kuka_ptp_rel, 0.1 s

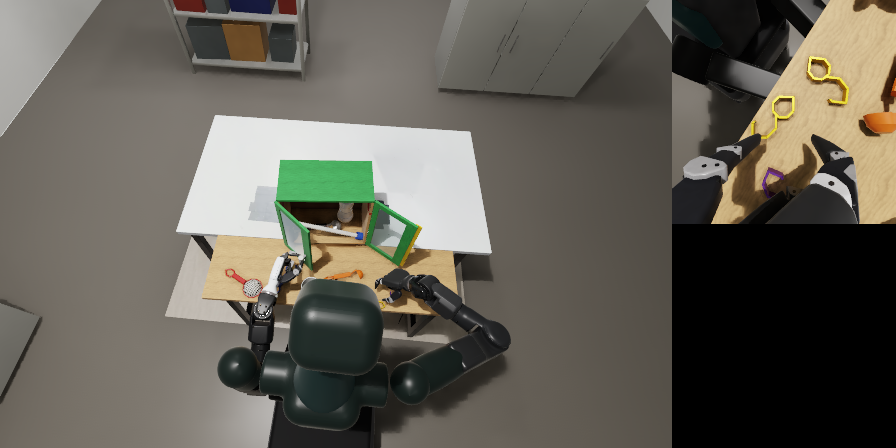R joints -40 -59 47 -28 -10 16 46, 320 -174 63, -20 29 -94, 83 56 -1, 46, tips 21 63 204, 17 127 203, 3 69 135, -20 76 137, -43 84 138. L joints -1 1 3 -27 1 17 -12, 390 122 160, 45 -84 29, 88 47 -2, 20, tips 7 93 183, 10 134 180, 20 97 133, 42 104 129, 65 111 125. Camera -82 -16 1277, 49 2 -87, 9 -100 2

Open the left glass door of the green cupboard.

R: GRIP(51.0)
L: PTP_REL {A1 0.07, A2 2.76, A3 1.78, A4 0.76, A5 -3.70, A6 -0.45, A7 -2.70}
L: GRIP(7.8)
